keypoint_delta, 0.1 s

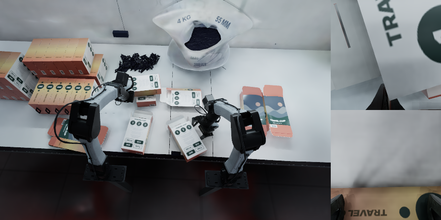R 173 959 402, -39 90 -20, 43 -1 -90, 84. L -223 914 601, 8 92 38, 99 -1 -16, 1. Camera 987, 0 87 50, 100 1 0

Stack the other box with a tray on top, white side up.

R500500500498500504502500496 L500503499490502497499501496
